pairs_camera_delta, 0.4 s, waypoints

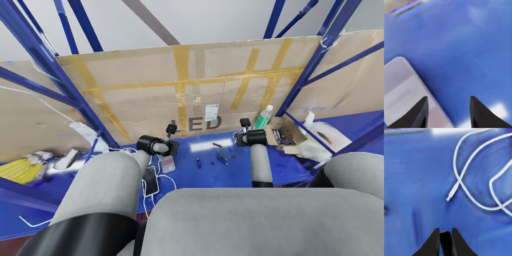R 277 71 698, 0 14 99, 100 -6 1, 9. L -100 106 651, 19 19 96, 96 19 -22, 32. Base. Camera 652, -1 -70 -72

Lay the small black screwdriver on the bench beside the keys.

R: position x=-142 y=+18 z=+13 rotation rx=-1.0 ry=-19.7 rz=-11.5 grip=-5 | L: position x=+0 y=+0 z=+0 rotation rx=+0.0 ry=+0.0 rz=-0.1 grip=+1 | base forward=+0 left=+0 turn_left=+0.0
